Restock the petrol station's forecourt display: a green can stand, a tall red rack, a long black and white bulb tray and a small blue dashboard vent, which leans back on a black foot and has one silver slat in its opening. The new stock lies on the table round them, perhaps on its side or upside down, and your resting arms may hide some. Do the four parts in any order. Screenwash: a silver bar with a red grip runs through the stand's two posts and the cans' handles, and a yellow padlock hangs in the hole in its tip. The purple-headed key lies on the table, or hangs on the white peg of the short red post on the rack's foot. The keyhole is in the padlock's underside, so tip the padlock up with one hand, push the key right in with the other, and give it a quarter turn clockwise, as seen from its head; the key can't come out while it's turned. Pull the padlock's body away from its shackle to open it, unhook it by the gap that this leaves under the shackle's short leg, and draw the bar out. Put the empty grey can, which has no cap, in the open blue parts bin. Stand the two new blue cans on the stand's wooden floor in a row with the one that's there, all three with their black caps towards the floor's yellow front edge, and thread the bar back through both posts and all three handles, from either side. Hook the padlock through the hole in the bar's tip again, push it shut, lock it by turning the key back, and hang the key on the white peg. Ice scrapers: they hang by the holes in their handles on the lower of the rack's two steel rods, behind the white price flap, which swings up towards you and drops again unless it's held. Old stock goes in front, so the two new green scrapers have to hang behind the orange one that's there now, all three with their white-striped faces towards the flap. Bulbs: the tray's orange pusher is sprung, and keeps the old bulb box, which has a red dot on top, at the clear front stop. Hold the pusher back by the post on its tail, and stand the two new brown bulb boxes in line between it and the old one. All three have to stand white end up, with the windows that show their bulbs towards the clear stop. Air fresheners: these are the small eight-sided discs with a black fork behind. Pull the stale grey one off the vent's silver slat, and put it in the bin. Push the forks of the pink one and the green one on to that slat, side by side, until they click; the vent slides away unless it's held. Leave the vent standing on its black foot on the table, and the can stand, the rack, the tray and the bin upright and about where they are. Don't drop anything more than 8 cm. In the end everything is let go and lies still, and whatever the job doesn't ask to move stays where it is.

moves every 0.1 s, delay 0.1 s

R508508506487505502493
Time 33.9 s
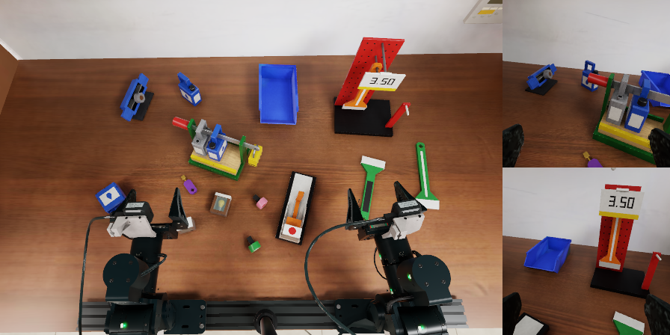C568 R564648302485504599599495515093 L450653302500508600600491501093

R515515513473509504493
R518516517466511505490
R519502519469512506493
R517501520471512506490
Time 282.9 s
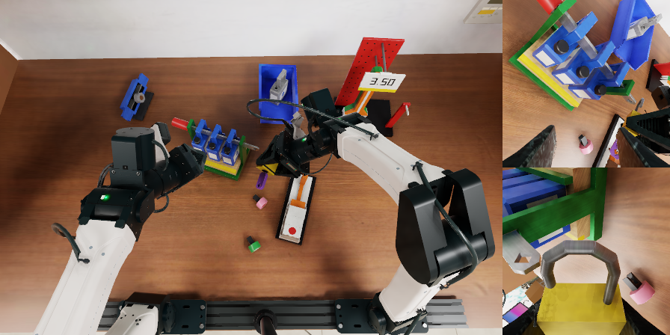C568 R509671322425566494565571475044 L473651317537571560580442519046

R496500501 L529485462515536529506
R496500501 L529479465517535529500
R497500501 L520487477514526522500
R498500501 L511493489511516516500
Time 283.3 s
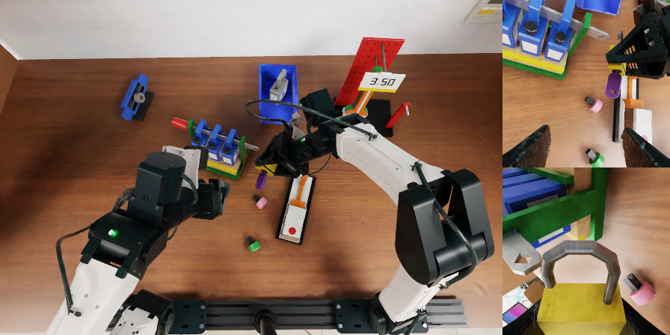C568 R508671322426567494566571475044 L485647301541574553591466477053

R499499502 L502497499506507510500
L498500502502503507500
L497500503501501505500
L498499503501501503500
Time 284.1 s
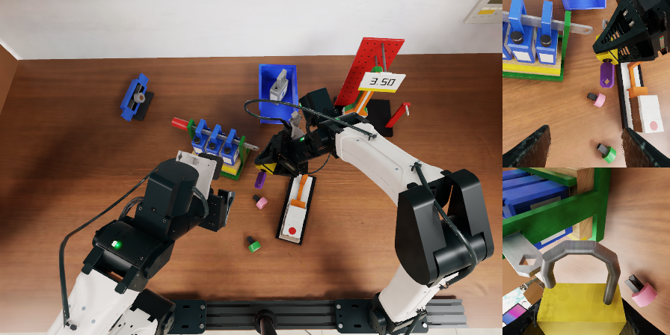C568 R508671323426567494566571476044 L486647299539574554591477466053

L500497502
L500496502
L500497501
L500498501
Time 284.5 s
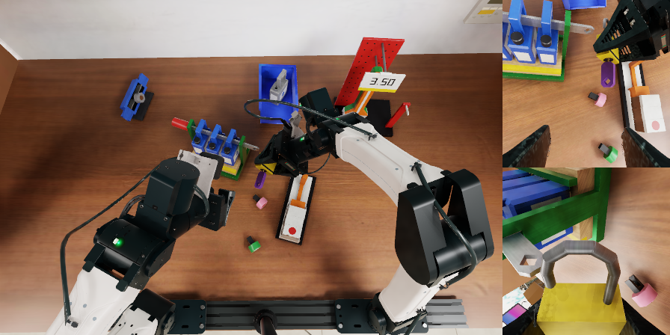C568 R508671323426567495566571476044 L486647299539575554591478465053

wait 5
R497500501
R493500502
R491500503
R490501504
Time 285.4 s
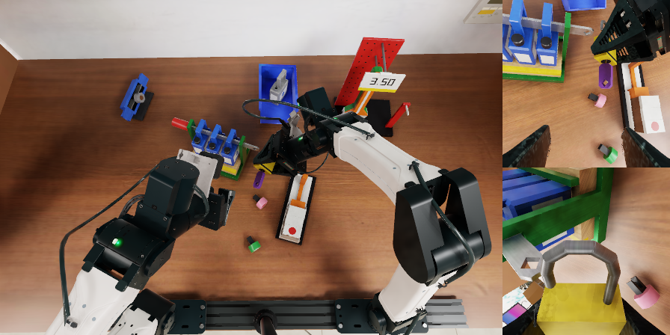C568 R506671323426567494566571476044 L486646300539574554591478465053

R491500506
R491500506
R491500506
R490500506
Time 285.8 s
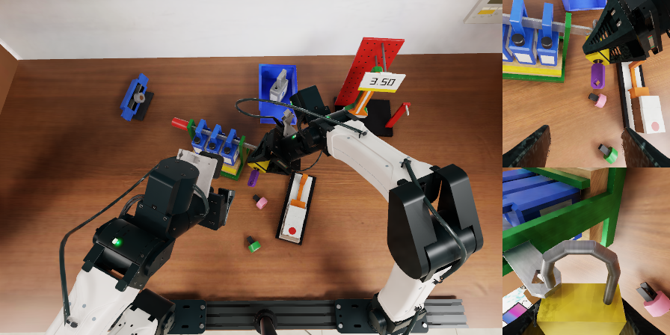C568 R503671324426567493566571476044 L486646300539574555591478465053

R494500504
R497500503
R500500502
R500500502
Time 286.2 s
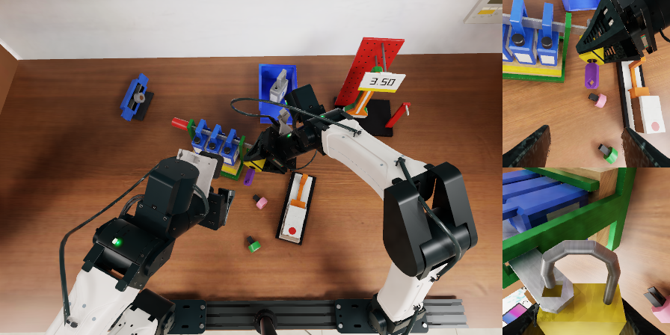C568 R501671325426567493566571475044 L486646300539574555591478465053

R500500502
R500500502
hold
hold
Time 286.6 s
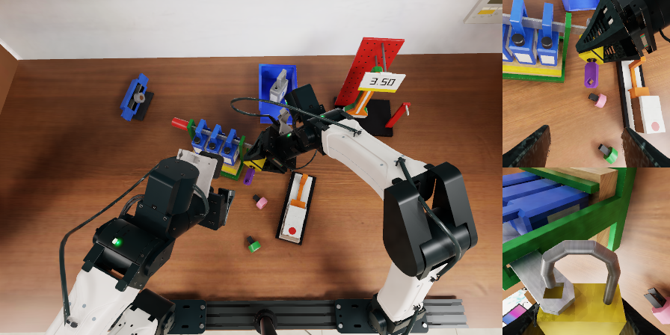C568 R501671325426567494566571475044 L486646300539574555591478465053

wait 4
R500500499
hold
hold
R500500498
R500500497
R500500497
R500500497
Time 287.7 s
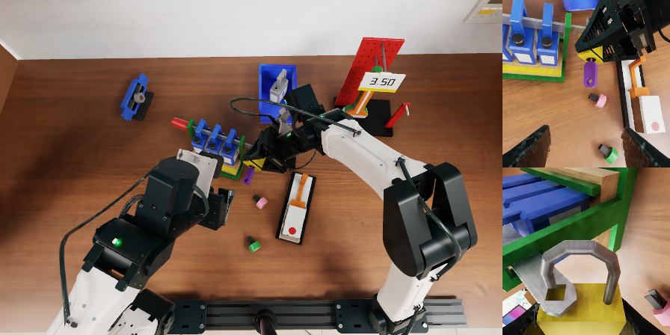C568 R501671325426567494566571476044 L486646300539574555591478465053

R501500497
R501500496
R501500496
R501501496
R501500496
R500498497
